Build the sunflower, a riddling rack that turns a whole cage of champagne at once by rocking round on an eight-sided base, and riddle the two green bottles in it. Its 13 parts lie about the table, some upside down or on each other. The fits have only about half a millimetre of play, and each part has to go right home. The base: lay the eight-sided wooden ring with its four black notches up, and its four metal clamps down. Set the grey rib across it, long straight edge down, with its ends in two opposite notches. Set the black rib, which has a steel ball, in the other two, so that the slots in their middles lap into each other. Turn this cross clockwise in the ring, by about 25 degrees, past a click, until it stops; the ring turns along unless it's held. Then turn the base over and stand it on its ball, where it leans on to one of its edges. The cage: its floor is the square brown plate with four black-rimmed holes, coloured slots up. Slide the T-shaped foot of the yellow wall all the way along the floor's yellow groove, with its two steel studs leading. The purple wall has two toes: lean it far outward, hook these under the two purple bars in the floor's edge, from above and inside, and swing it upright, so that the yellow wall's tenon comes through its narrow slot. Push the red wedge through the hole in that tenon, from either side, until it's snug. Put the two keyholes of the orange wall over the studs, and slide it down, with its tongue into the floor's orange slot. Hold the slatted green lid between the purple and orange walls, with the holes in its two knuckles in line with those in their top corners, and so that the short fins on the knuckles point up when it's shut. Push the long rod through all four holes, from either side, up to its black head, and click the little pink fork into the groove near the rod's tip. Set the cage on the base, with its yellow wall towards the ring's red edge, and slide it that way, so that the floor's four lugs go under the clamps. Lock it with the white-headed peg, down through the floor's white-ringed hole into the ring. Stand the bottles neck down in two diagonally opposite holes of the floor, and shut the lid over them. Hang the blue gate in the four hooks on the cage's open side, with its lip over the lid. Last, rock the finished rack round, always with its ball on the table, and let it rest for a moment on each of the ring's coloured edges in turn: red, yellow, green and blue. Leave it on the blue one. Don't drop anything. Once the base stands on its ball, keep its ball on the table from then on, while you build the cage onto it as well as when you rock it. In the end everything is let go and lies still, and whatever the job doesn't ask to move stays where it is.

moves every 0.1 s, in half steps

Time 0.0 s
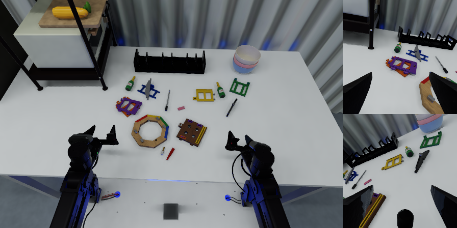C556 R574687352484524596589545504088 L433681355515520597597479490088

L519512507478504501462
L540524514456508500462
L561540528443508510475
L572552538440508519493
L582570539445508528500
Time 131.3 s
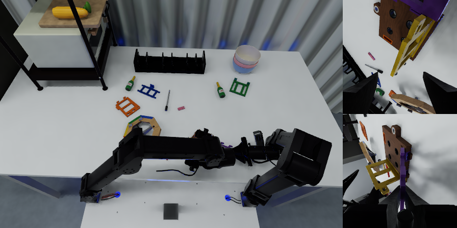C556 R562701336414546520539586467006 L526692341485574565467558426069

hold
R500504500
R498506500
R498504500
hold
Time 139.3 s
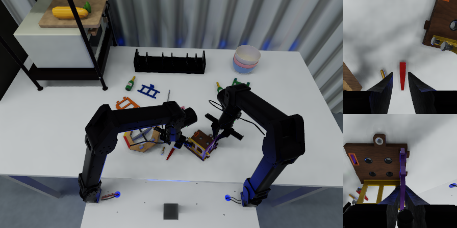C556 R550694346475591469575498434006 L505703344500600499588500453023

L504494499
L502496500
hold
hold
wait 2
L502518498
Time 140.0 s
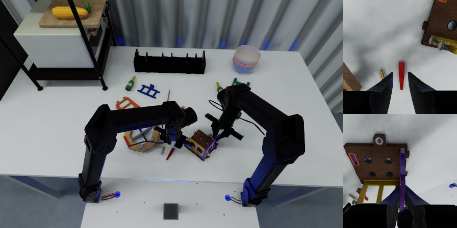C556 R550694346475591469575498434006 L505703343501600500588499453023

L502530498
L502532498
L500530500
L500526498
L500524498
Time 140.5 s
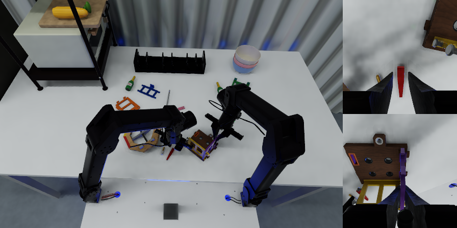C556 R550694346475591469575498434006 L506708343501600500588499453023

L500520500
L500520500
L498522500
L498522498
L498518498
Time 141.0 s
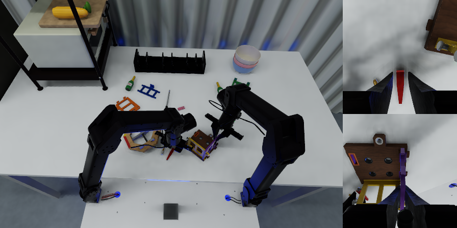C556 R550694346475591469575498434006 L506712343501600500588499453023

L498512500
L498508500
L498506500
L498506498
L498506498
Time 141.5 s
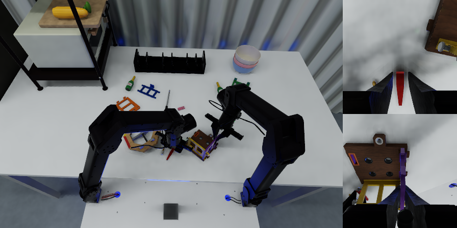C556 R550694346475591468575498434006 L506713343501600500588499453023

L498504500
hold
hold
L498502500500502500477
L498500500500502500477
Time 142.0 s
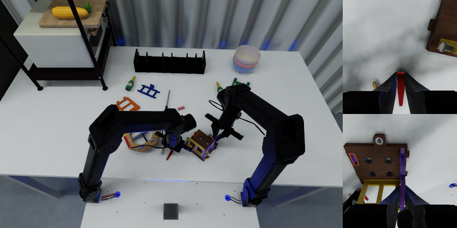C556 R550694346475591468575498434006 L506713343501600500588499453011

L500500500500500500489
L500500500500500500490
L500500500500500500490
L500500500500500500490
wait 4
L502482498500506500490
L501460496500510500490
L509458491500536500490
L512464484500556500490
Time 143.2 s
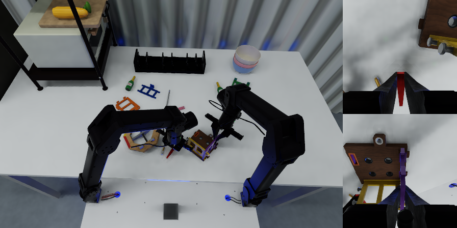C556 R550694346475591468575498434006 L507708342501600500581499442011

L517478477500582502490
L520480473500596502490
L520484473500604502490
L518486473500604502490
L520486473502606502490
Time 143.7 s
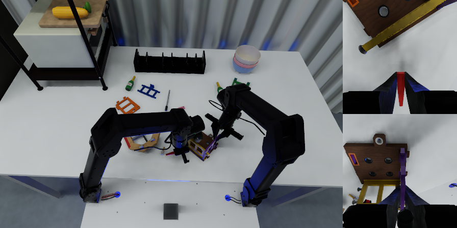C556 R550694346475591468575498434006 L512704337501600499522499402011

L520486471502606500490
L520486471502606502490
L520486471500606502490
L520486469500606502490
L518488467500606502490
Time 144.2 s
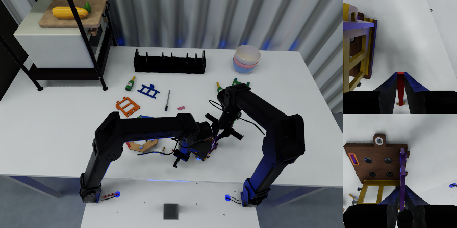C556 R550694346475591468575498434006 L517702330501600500444501417011

L516486467500606502490
L516486467500606502490
L515486466500606502490
L515486464500606502490
L513486464500606502490
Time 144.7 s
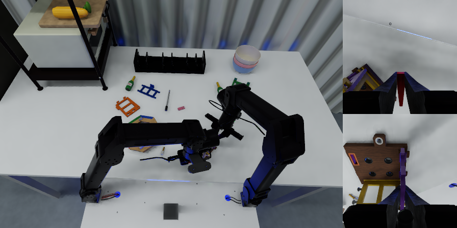C556 R550694346475591468575498434006 L522698323502600501401502483011

L513488464498606502490
L511488462498606502490
L511488460500606502490
L512490472499590504490
L514494484499574504490
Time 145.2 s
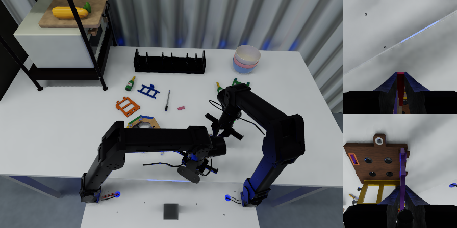C556 R550694346475591468575498434006 L527696316502600501416502555011

L513504506499542504490
L513508518499520504490
L506506515498506502490
L497502507
L493498497
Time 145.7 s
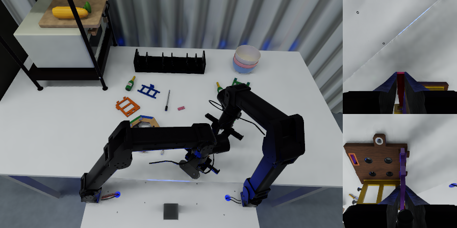C556 R550694346475591468575498434006 L530697319502600501424501565011

L495498495
L495498497
L495498497
L495498497
L495500497
hold
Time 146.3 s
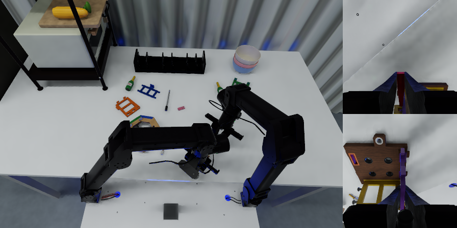C556 R550694346474591468575498434006 L529697319501600500425501566011

hold
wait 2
L500500498498502502490
L499502496496502503490
L499504496
L498506498
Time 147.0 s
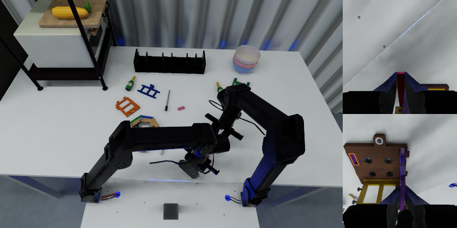C556 R550694346474591468575498434006 L529697318500600499425501566011

hold
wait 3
L502504502511500490490
L503504504523500481490
L509498507534500471490
L517494508535500465490
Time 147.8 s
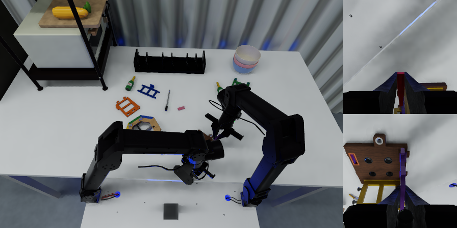C556 R550694346474591468575498434006 L527699318510599511427500568011

L517494508523498475490
L516492510512496486490
L511490508505496493490
L507492505
L505494503
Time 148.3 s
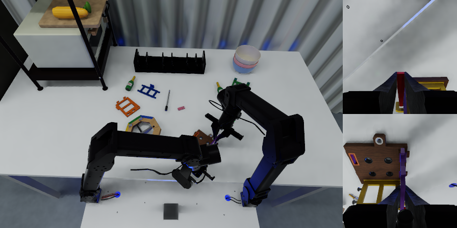C556 R550694346474591468575498434006 L529699318517597517426501567011

L505494503
L504494501
L502496502
hold
hold
L505498503
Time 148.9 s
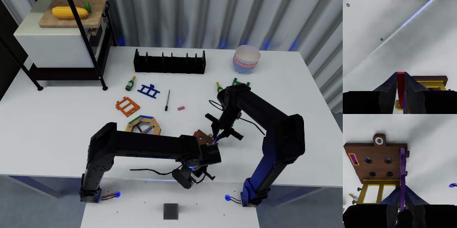C556 R550694346474591468575498434006 L529698318518597518426501567011

L507498507
L508500511
L506504513499498504490
L506506511
L505506509
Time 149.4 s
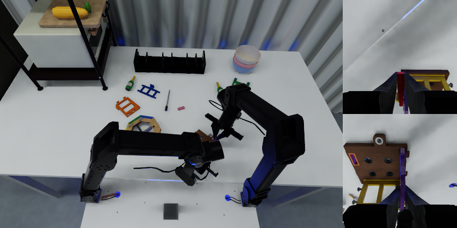C556 R550694346474591468575498434006 L532697321519596519425502566011

L503510508
L501514508
L503512508
L505506509
L503504508
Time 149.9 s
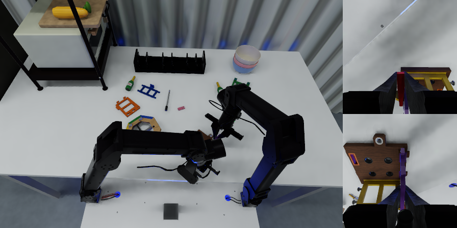C556 R550694346474591468575498434006 L534697323518596519425501566011

L498506502
L496508499
L496508499
L496508499
L496508499
L498508498
L498506498
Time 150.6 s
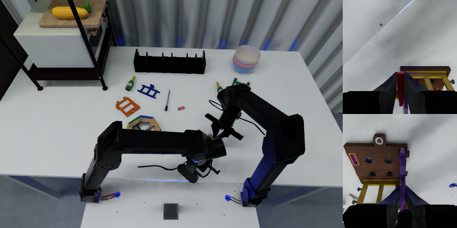C556 R550694346474591468575498434006 L534697323518597519425501566011

L498506498
L498506498
L498506498
L498504498
L498504498
L498504498
L498504498
L498504498
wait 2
L502502498500494502490
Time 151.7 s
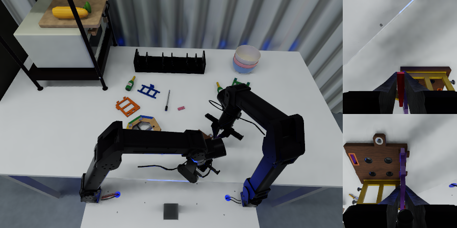C556 R550694346474591468575498434006 L534698323518597519425501566011

L506504497498486502490
L506502501500486502490
L509500505502488500490
L510498511502492500490
L512496514504494499490
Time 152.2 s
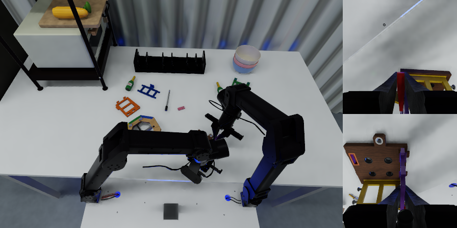C556 R550694346474591468575498434006 L535699323514597518420500560011

L515494518504494497490
L515494522503494495490
L513494520505494495490
L513490520507496495490
L513490518509496495490
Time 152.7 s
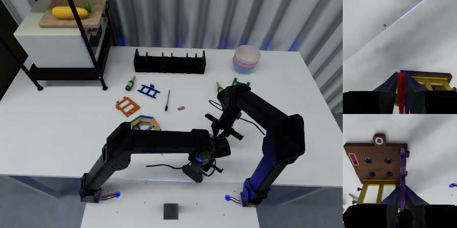C556 R550694346474591468575498434006 L535700323511598515420500559011

L513490518509496493490
L513488518509496493490
L513488518509496493490
L511488519509498495490
L510490515507498495490
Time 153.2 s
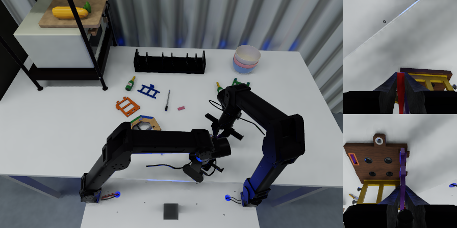C556 R550694346474591468575498434006 L536700325513598518419500559011

L505492509
L501496504
L501496504
L500496502
hold
hold
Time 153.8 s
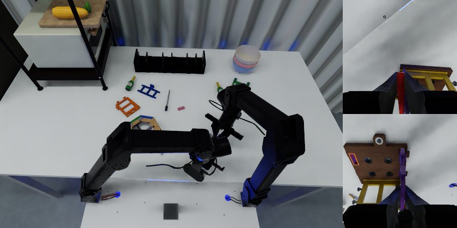C556 R550694346474591468575498434006 L537699325514597519419500559011

hold
hold
L491500491
L486500484
L481500478
L478500471
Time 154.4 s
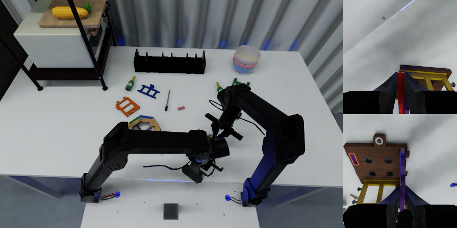C556 R550694346474591469574498433006 L535699325515597521419501558011

L482500476
L485502478
L485502478
L482502474
L482500474
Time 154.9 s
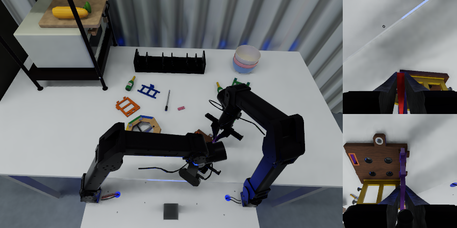C556 R550694346474591469575498433006 L533699322516597521419501558011

L482500474
L482500476
L487500480
L493500479494504503490
L497500480494504501490
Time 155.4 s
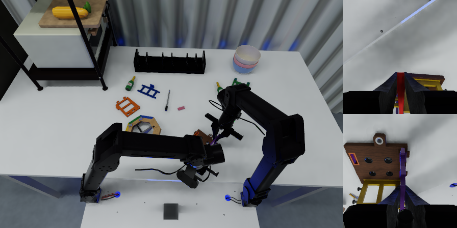C556 R550694346474591469575499434006 L531699321515596522418499557011

L497500480494504501490
L497500482494504501490
L497500482494504501490
L498502484
L498502488
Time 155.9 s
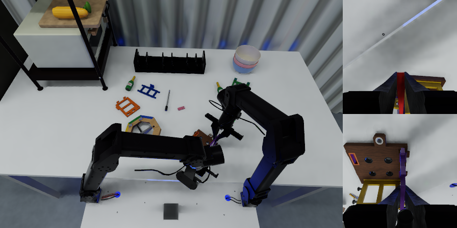C556 R550694346474591469575499434006 L530699319515597521419500558011

L499500494
hold
hold
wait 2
L495494505502514498490
L491490507502526498490
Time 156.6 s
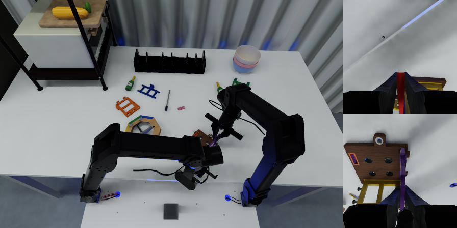C556 R550694346474591469575499434006 L529698319515597519421500562011

L495492507502522498490
L501498506502512498490
hold
hold
hold
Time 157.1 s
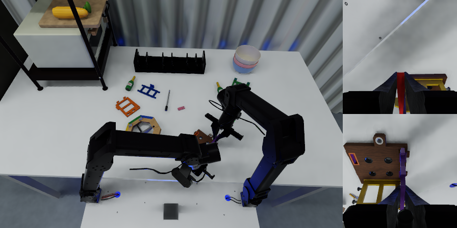C556 R550694346474591469575499434006 L529698319518597518426501568011

hold
hold
hold
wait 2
L505502503500498502490
L509502507
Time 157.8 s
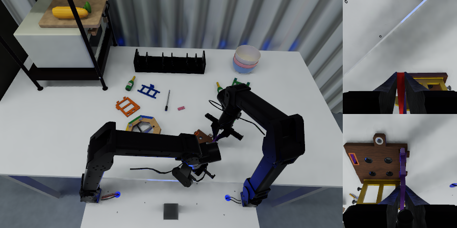C556 R550694346474591469575499434006 L530697320519596519426501568011

L511502508499498504490
L508506511
L503506506
L503508504
L505510505
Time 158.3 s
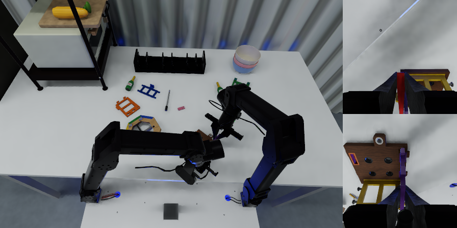C556 R550694346474591469575499434006 L532698322517597518426501567011

L507508509
L508504511
L505504505
L500506500
L498506498
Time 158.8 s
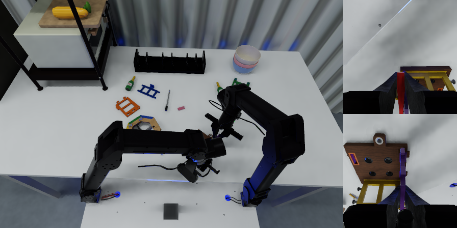C556 R550694346474591469575499434006 L533698324517597518426501567011

L498506498
L498506498
L498504498
L498504498
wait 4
L504498499500492500490
L508496501500484498490
